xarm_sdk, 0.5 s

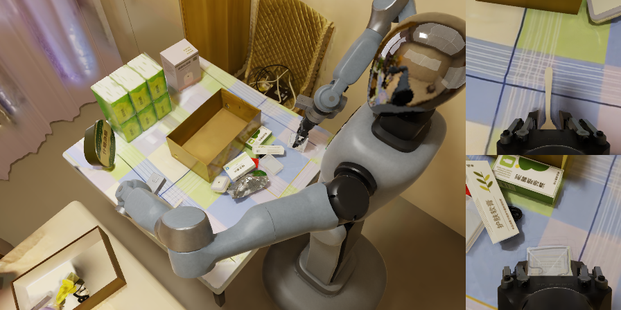R 299 -165 23, 21 9 -97, 37 -93 -1, 64. L 460 408 23, 3 -25 -97, -98 -19 2, 33. Camera -27 612 1170, 35 -41 -84, -76 -66 0
right.set_servo_cartesian([298.7, -164.8, 23.1, -179.5, -13.2, 21.7])
right.set_gripper_position(525)
left.set_servo_cartesian([460.1, 407.8, 23.1, 178.9, -14.7, -78.8])
left.set_gripper_position(276)

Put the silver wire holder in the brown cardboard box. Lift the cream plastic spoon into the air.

right.set_servo_cartesian([298.8, -165.0, 24.9, -179.2, -13.3, 21.6])
right.set_gripper_position(190)
left.set_servo_cartesian([461.0, 405.1, 13.2, 178.3, -14.6, -78.6])
left.set_gripper_position(0)
